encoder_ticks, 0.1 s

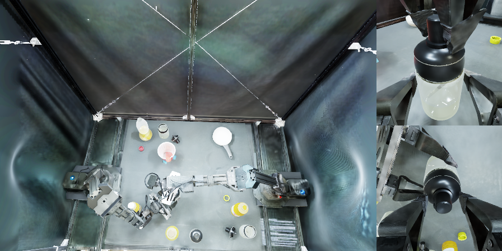R joints 4 41 -41 1 90 22, -50 63 126, -1 -2 -100, 96 -29 0, 42. L joints -39 33 37 -85 -80 21, -50 63 62, 66 -74 -13, -75 -66 0, 62. Camera -221 8 1250, 44 -1 -90, 3 -100 2
2097,2509,1582,2055,3077,2297,42,1605,2424,2472,1085,1133,2284,62

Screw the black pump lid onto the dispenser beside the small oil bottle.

2096,2503,1583,2054,3076,2296,43,1606,2425,2467,1076,1141,2289,47
